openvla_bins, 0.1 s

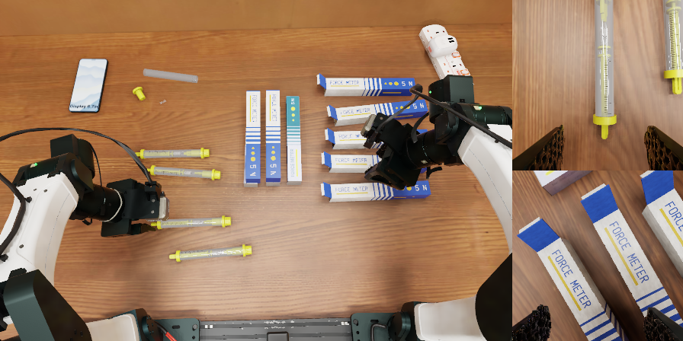R 243 -12 726, -39 19 90, 47 -80 37, 59. L -215 92 731, 43 29 86, 3 94 -33, 50. Camera 801, -1 -34 -94

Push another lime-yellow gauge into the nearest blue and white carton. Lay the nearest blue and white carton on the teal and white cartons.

134 131 127 129 124 117 155 128 128 128 128 128 128 131
